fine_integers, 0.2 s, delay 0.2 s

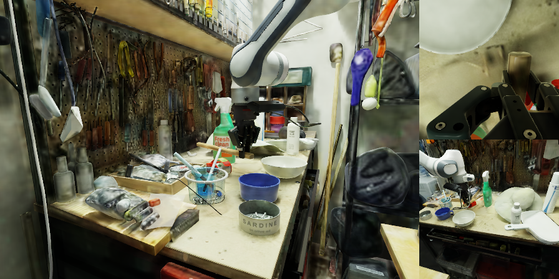R 544 -236 73, 1 0 -100, 40 92 1, 24. Camera 316 479 253, 44 -88 -17, -90 -44 -2
54362,-23609,7320,6431,30686,83,2363

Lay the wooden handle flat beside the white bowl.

54118,-23668,8012,6453,30795,-47,0
